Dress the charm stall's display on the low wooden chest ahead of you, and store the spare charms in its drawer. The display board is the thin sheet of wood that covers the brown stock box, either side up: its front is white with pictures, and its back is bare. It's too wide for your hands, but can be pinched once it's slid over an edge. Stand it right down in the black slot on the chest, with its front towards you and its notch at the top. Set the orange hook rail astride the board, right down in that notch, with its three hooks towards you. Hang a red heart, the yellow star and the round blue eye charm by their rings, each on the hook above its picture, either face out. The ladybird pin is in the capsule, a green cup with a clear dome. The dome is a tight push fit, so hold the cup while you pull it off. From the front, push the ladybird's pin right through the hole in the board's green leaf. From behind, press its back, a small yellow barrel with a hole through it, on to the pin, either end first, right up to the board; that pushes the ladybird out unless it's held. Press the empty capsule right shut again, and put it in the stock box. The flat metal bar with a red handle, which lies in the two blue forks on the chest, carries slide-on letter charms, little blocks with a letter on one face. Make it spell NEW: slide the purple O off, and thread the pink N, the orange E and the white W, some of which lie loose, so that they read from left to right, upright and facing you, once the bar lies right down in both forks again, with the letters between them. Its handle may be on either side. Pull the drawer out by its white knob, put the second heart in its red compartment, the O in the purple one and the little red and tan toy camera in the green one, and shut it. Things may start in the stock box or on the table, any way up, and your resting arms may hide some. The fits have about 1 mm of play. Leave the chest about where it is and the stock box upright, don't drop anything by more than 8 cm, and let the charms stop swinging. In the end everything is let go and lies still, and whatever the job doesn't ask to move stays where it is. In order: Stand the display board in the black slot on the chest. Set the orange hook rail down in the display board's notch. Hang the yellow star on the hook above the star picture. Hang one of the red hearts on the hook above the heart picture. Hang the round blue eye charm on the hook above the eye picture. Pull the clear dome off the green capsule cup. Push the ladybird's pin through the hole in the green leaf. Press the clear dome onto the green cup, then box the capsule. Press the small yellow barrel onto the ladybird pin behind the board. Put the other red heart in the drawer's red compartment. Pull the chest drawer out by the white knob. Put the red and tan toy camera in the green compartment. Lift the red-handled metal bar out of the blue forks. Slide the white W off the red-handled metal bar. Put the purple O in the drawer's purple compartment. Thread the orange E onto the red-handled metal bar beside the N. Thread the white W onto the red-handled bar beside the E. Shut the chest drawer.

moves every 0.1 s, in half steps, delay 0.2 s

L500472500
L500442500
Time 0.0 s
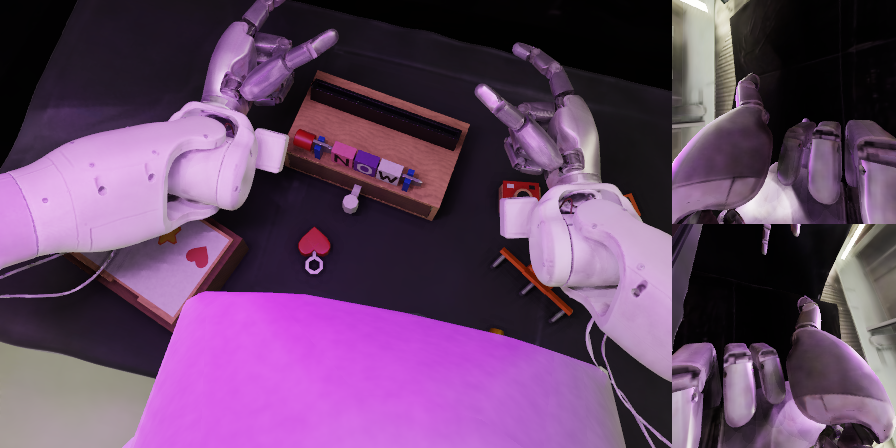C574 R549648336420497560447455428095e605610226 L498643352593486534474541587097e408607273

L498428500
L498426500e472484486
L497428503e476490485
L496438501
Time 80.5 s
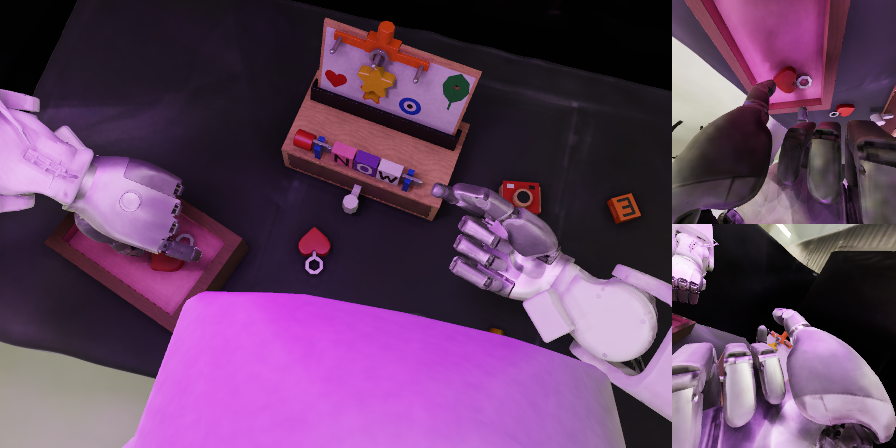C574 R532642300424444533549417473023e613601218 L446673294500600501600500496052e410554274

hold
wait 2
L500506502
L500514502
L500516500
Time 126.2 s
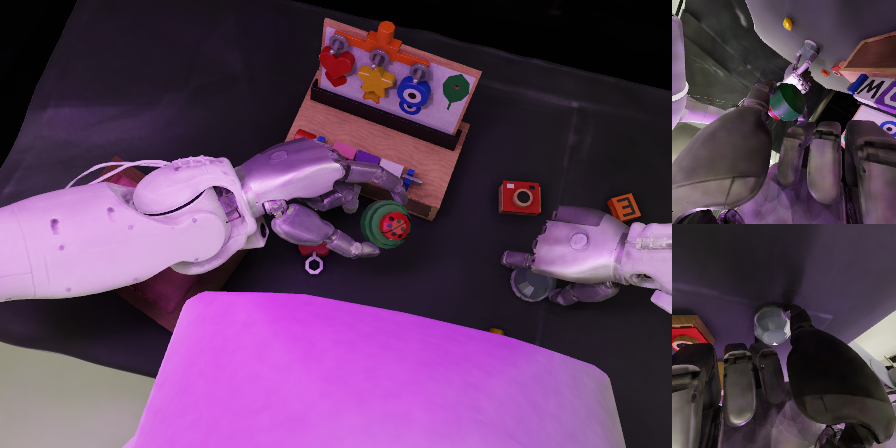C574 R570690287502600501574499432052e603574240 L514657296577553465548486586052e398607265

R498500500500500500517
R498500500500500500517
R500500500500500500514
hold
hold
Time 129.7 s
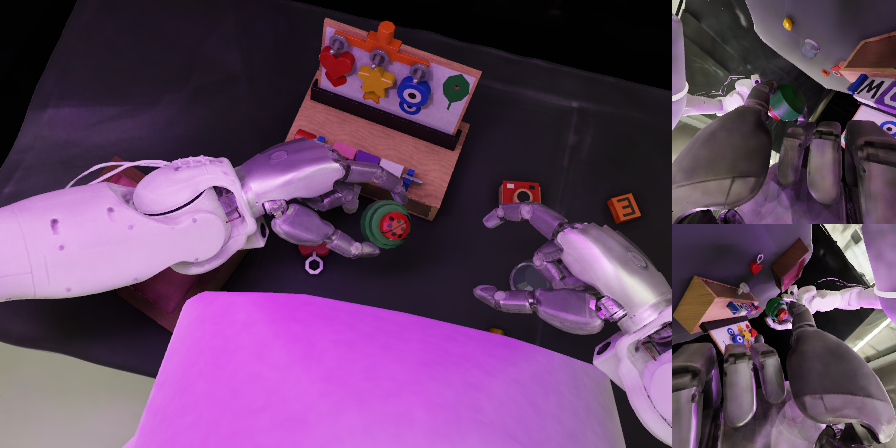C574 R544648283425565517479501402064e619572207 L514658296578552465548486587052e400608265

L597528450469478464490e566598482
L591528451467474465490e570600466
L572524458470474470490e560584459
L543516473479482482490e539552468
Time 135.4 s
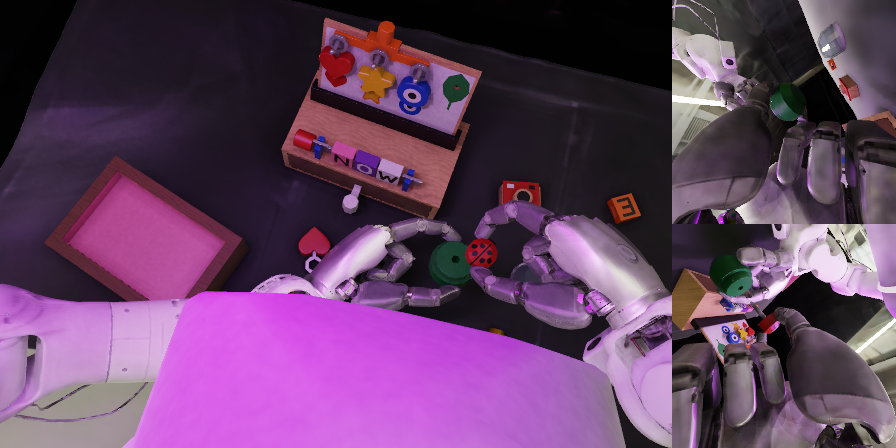C574 R540645284427566517478501403028e619571207 L535670285598513488510518598052e416631259

hold
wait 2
L498492511498498500490e498498500
L494474543496488499490e490494500
L483450582492478500490e481490498
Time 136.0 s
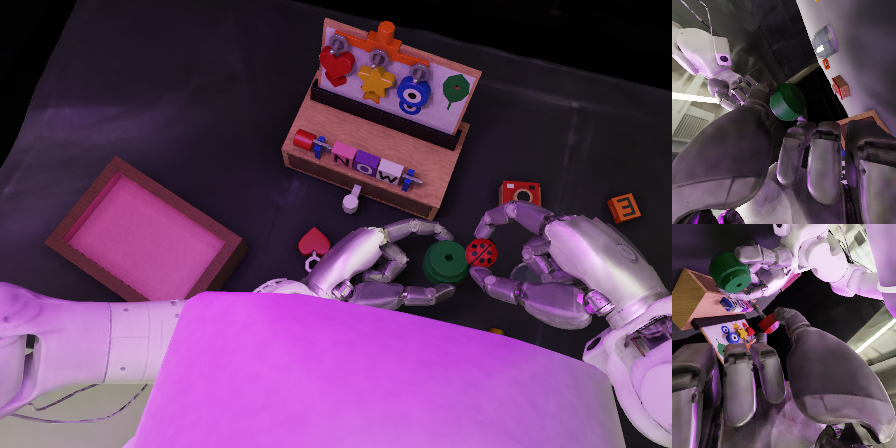C574 R540645284427566517478501403028e619571207 L534670287599513490507521598052e415630260

L470428606487472499490e472486496
L456412616487468497490e468484495
L444402615487468497490e468482494
L439400603487470497490e468480494
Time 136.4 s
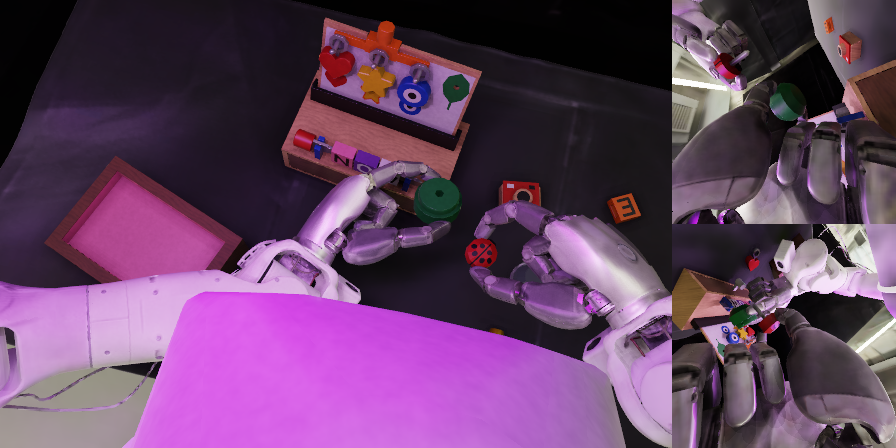C574 R540645284427566517478501403028e619571207 L528655308599512509488529595052e411628259

L439408581491476496490e472482495
L450426555493482498490e478486493
L469456532496490499490e487492497
L488484511e496496499
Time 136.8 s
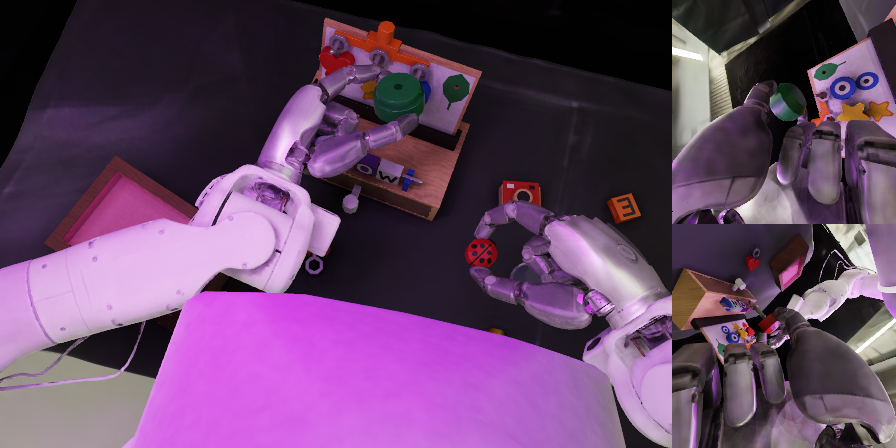C574 R540645284427566517478501403028e619571207 L517637325596511525473536589052e406624258

hold
hold
hold
hold
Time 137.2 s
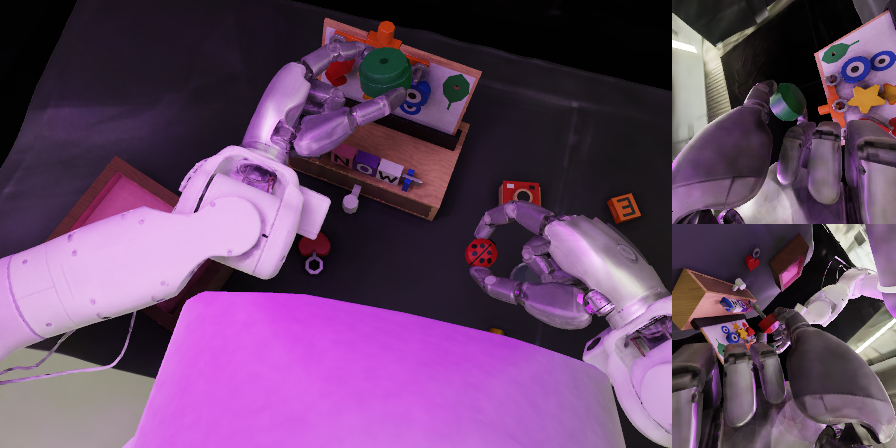C574 R540645284427566517478501403028e619571207 L515634327595510528470537588052e404624258

R503502503501498498490e500500502
R509508510504496491490e498498509
R513516519510494483490e496496517
R517520529517490475490e494498526
R522522538521488468490e492496533
R522524548526486463490e487498540
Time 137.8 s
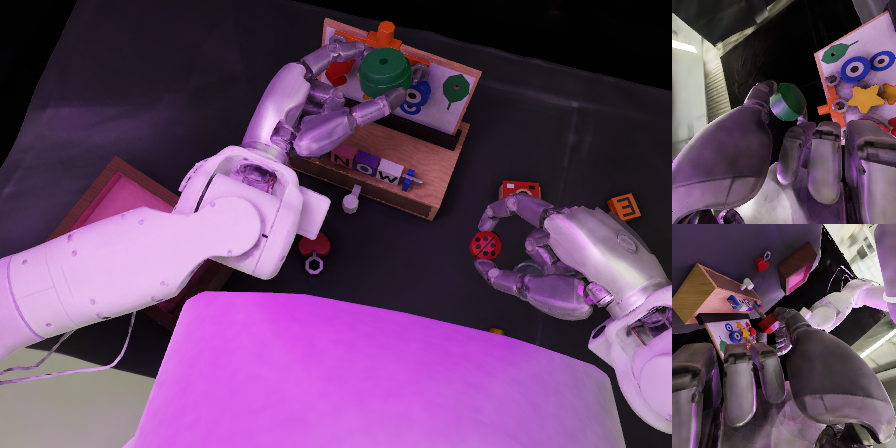C574 R543648288435574520484512402028e618571211 L515634327595510528470537588052e404623258

R520522555530482462490e484500545
R515518560534480461490e483502547
R508512566538478460490e479506550
R500506566539476464490e477508551
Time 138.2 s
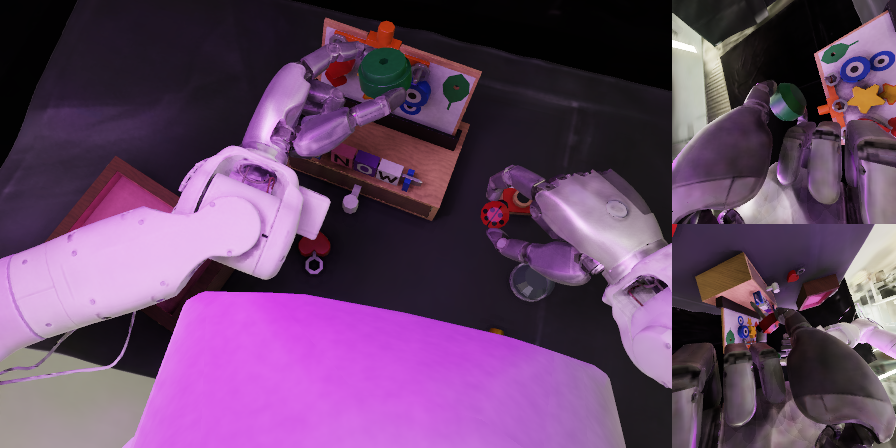C574 R547652299453583529500533406028e615571219 L515634327595510528470537588052e404623258

R489502564537476466490e475510551
R478500561538476470490e473514550
R471498557537474473490e472516546
R465496550534476477490e473516542
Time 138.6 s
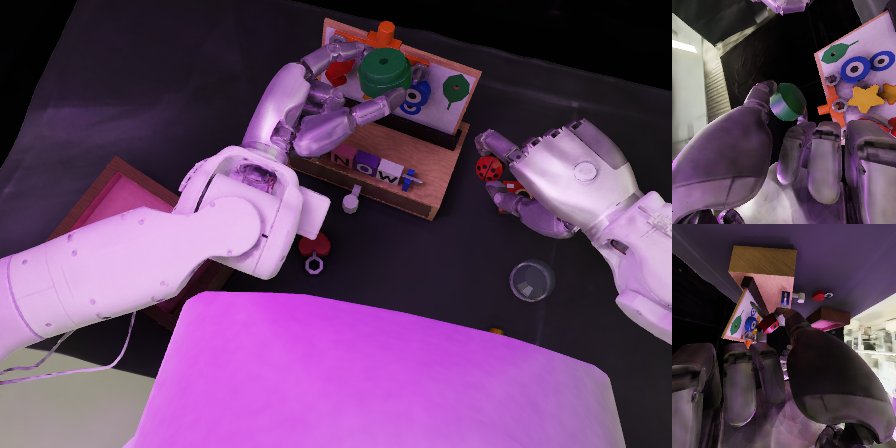C574 R546653313469583547528555422028e610573229 L515634327595510528470537588052e404623258

R463494542531478482490e476516537
R465494533527480485490e478516530
R469496524522484488490e481512523
R476498518515488492490e486510518
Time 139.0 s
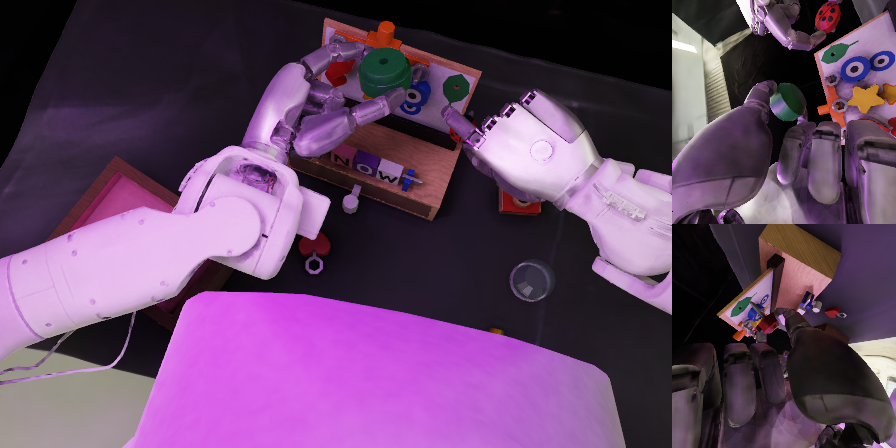C574 R539651323472573562551566444028e605576238 L515634327595510528470537588052e404623258

R486498510507494496490e492506508
R495500503e499500502
R500500500
hold
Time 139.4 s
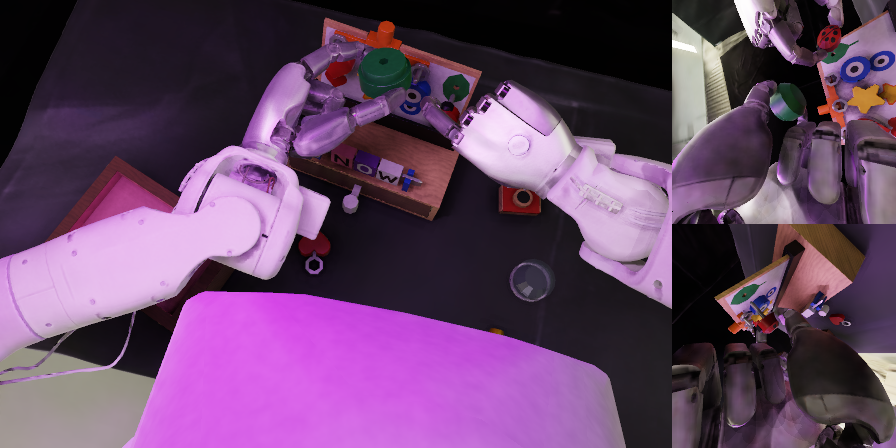C574 R534651326471569567558568455028e602578241 L515634327595510528470537588052e404623258

hold
hold
R503500503
R503502505
R501502506
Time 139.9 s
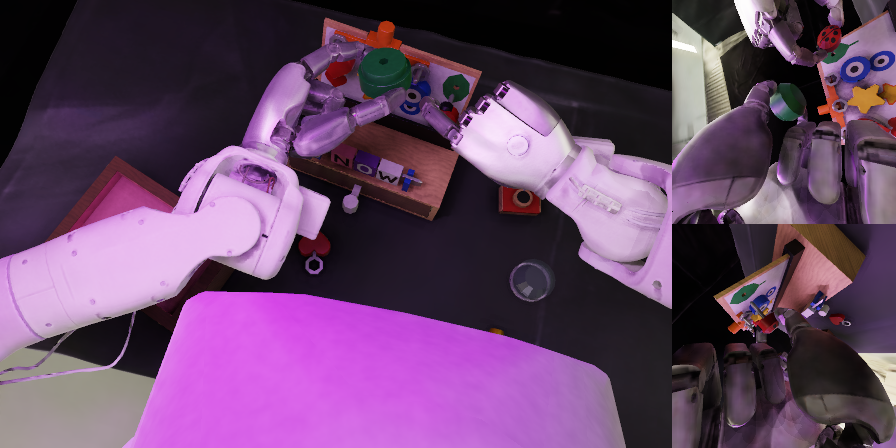C574 R535651327471569567558568455028e602578241 L515634327595510528470537588052e404623258

R503502505
R503502505
R501502506e505512495
R501500504e507512494
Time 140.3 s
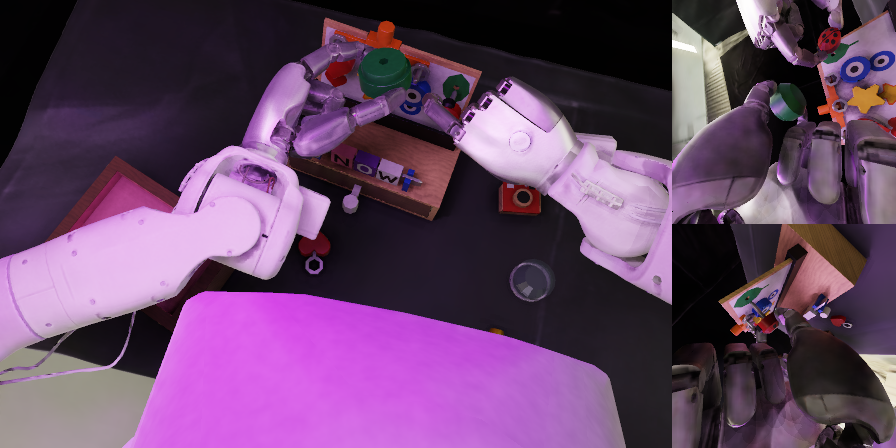C574 R535651328471569567558568455028e602578242 L515634327595510528470537588052e404623258

R503502503
R503502505
R501502506
R501502506
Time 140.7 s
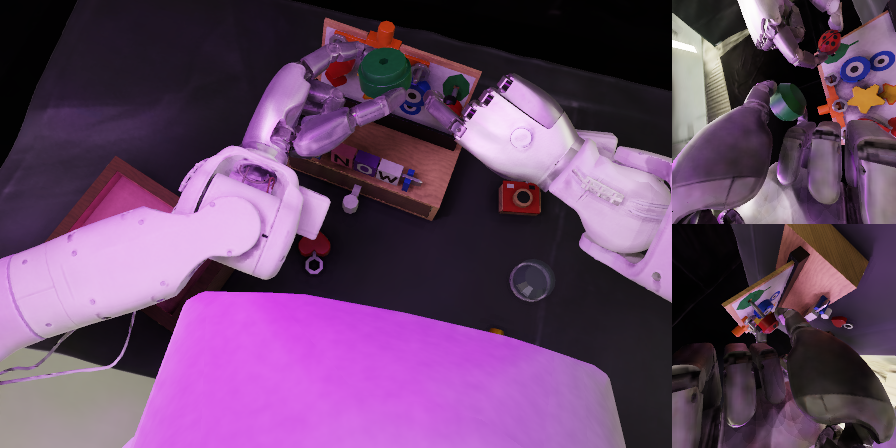C574 R535651329471569567558568455028e602580241 L515634327595510528470537588052e404623258

R501502506
R501502506
R501502506
R501502506
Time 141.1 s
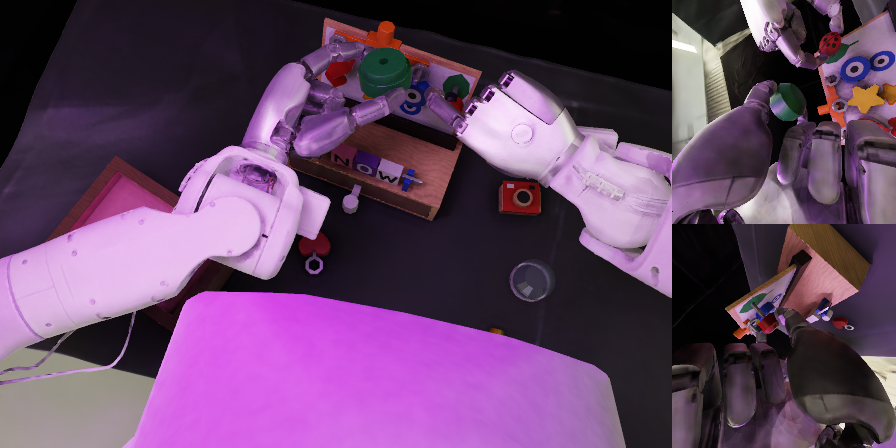C574 R536652330471569567558568455028e602581242 L515634327595510528470537588052e404623258

R501502506
R503502505
R503502505e503510495
R501502506e503510495
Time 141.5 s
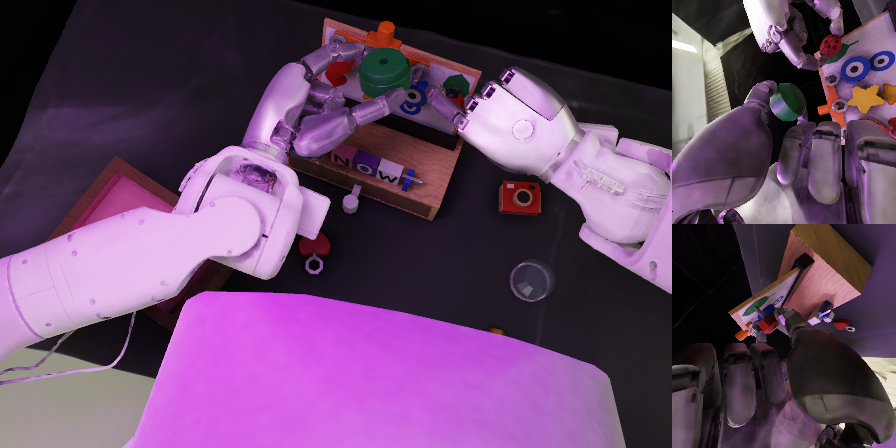C574 R536652331471569567558568455028e601581242 L515634327595510528470537588052e404623258

R503502505
R503502505
R501502506
R501502506
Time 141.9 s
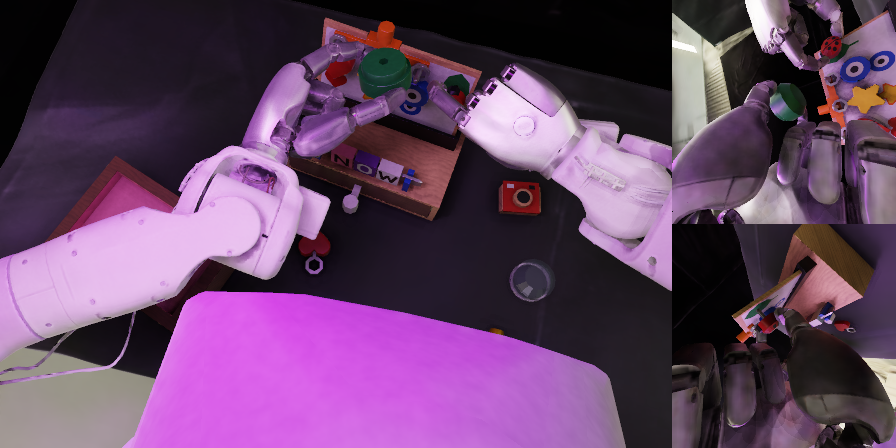C574 R537652332471569567558568455028e601582242 L515634327595510528470537588052e404623258

R503502505
R503502505
R502502508
R502502508
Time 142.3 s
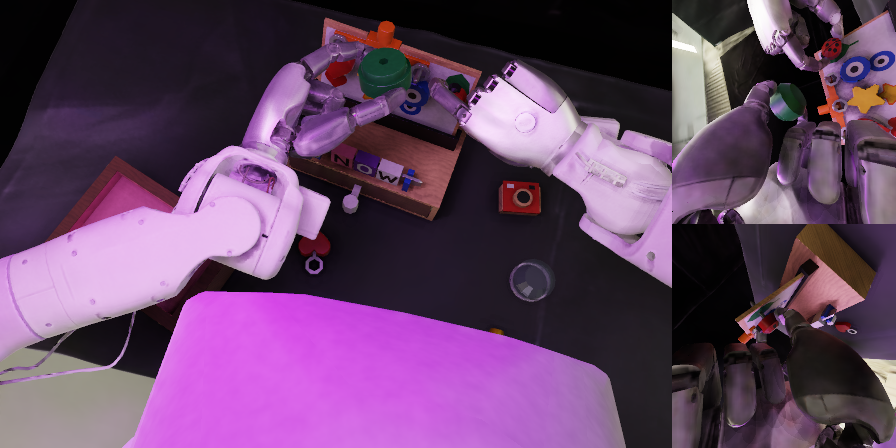C574 R537653334471569567558568455028e601583243 L515634327595510528470537588052e404623258

R503502505e503512495
R503502505e505512495
R503502505
R501502506
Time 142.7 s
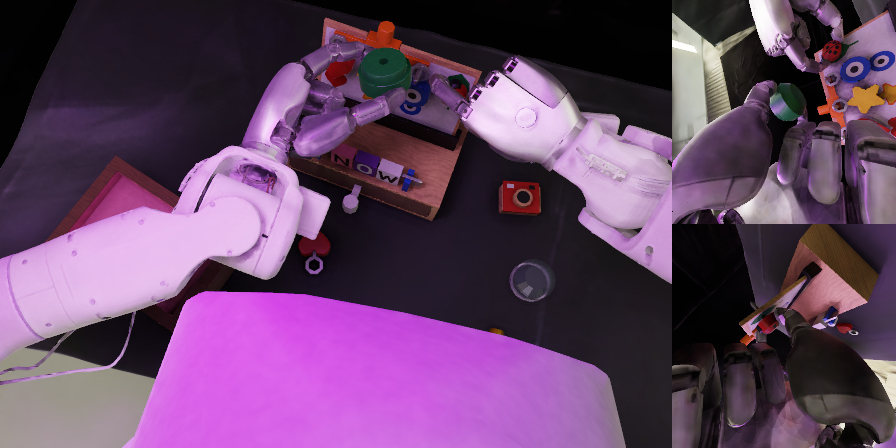C574 R538653335471569567558568455028e601584243 L515634327595510528470537588052e404623258

R501502506
hold
hold
hold
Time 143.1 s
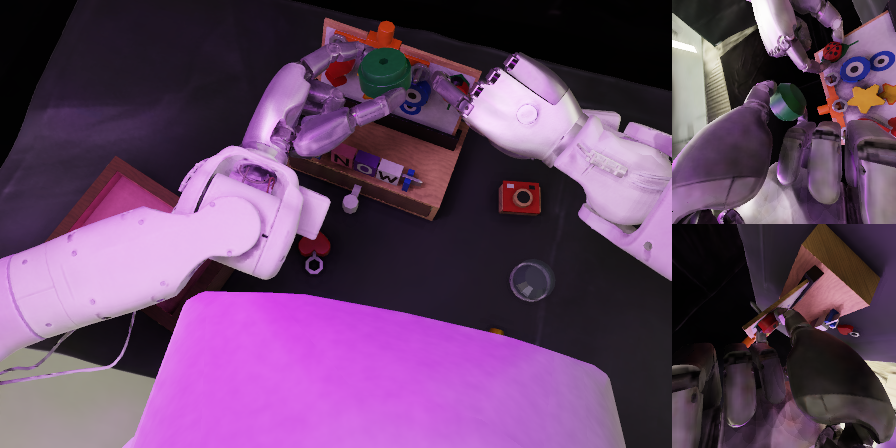C574 R538653336471569567558568455028e600585243 L515634327595510528470537588052e404623258

hold
R500500500500500498515
R500500500500500498515
R502500500500500500512
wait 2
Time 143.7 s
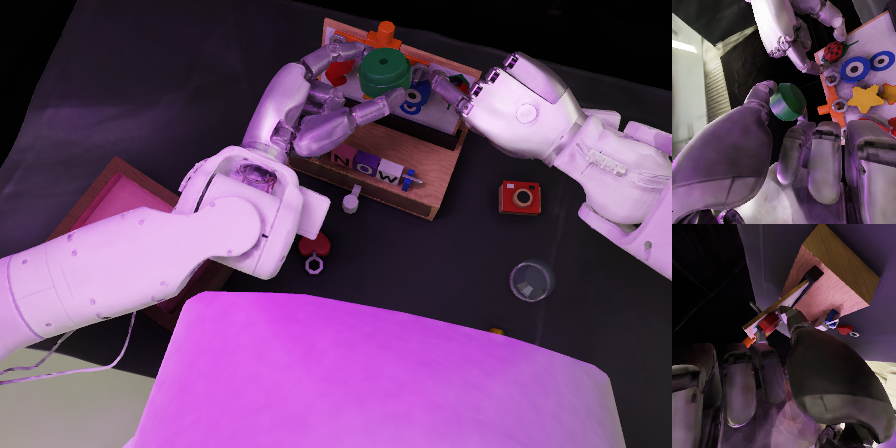C574 R538653336472569567558568455037e600585243 L515634327595510528470537588052e404623258

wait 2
R509478479
R519454458
R526446455
R523448451
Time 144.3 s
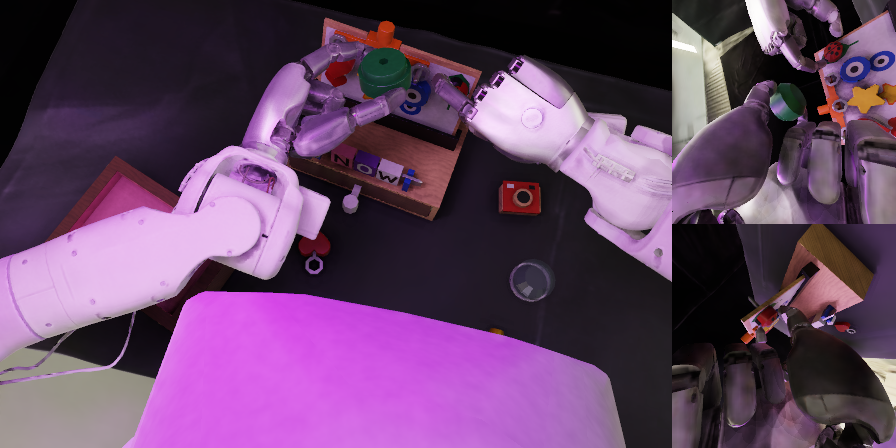C574 R539650332471569566558568455037e603583240 L515634327595510528470537588052e404623258

R514470474
R505492497
hold
hold
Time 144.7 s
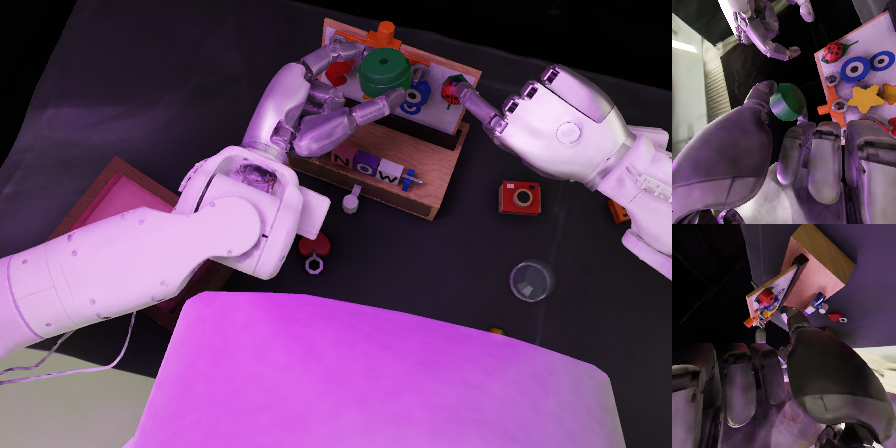C574 R543642325472569567558568455037e609577232 L515634327595510528470537588052e404623258

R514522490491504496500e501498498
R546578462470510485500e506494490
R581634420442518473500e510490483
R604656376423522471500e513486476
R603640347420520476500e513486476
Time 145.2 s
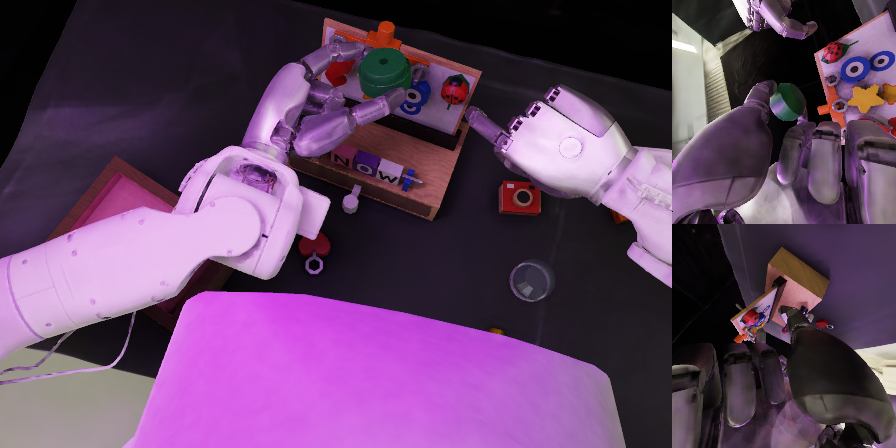C574 R553659316485586549560547436037e611576230 L515634327595510528470537588052e404623258

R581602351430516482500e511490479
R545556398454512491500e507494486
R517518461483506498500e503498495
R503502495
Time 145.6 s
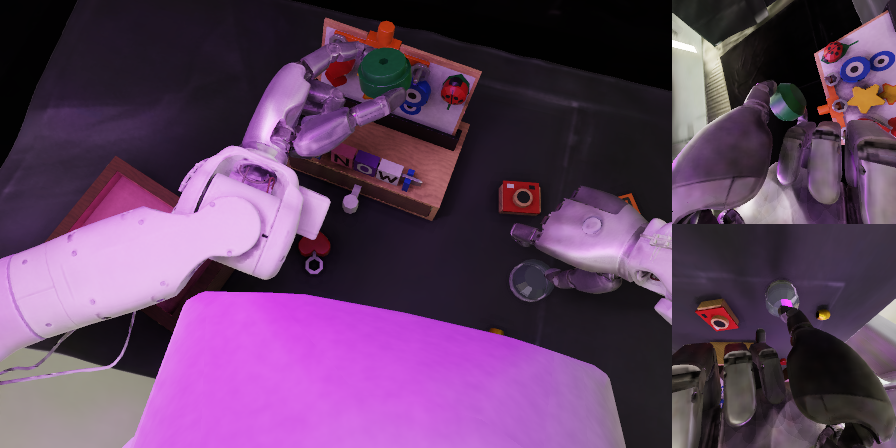C574 R569681289501600506555504417037e612574226 L515634327595510528470537588052e404623258

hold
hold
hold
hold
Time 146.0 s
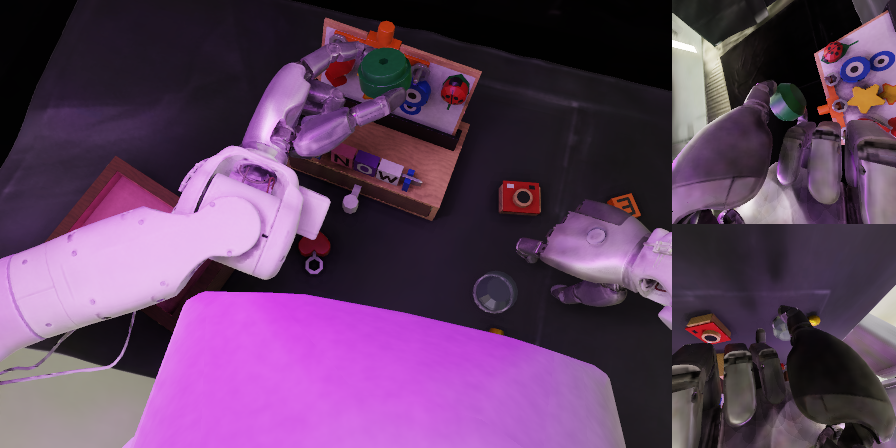C574 R570682287501600501554500416037e613573226 L515634327595510528470537588052e404623258

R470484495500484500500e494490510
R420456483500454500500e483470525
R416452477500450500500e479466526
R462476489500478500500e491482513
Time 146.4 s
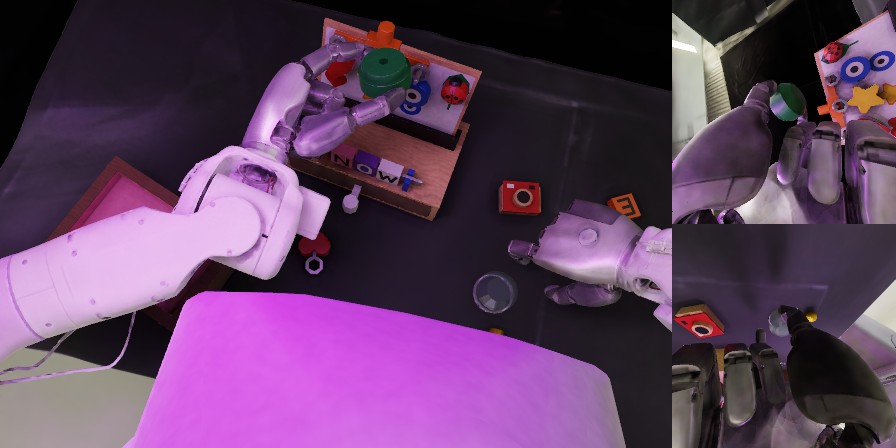C574 R565679285501600501562501422037e612572227 L515634327595510528470537588052e404623258

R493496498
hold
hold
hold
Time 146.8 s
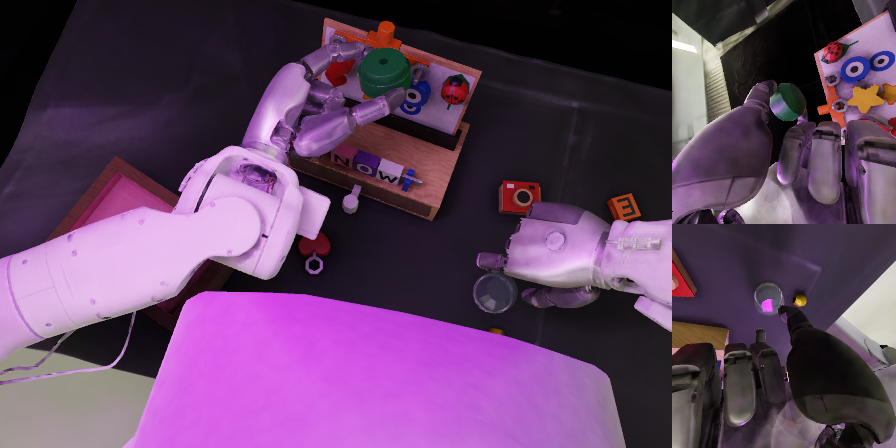C574 R557675283500600501574501432037e609569230 L515634327595510528470537588052e404623258

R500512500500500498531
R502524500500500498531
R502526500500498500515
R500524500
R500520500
